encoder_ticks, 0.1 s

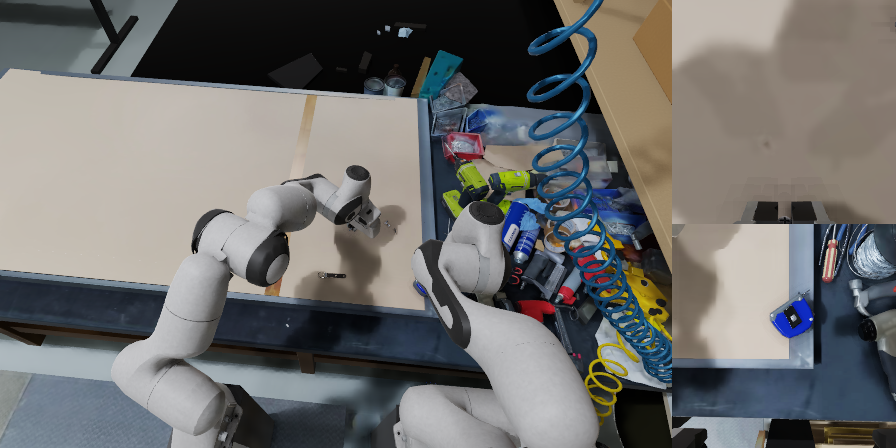R joints 1 -38 -1 -158 1 120 45, 330 -301 264, -1 2 -100, 0 -100 -2, 78. L joints -23 46 -9 -89 9 134 45, 606 -51 35, 0 0 -100, -57 -82 0, 6. Camera -127 -40 1154, 55 3 -83, 9 -100 2
2058,1616,2040,250,2055,3410,2559,78,1786,2576,1949,1039,2148,3573,2555,6

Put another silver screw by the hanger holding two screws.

2058,1616,2040,250,2055,3410,2559,78,1852,2402,1970,747,2117,3697,2522,5
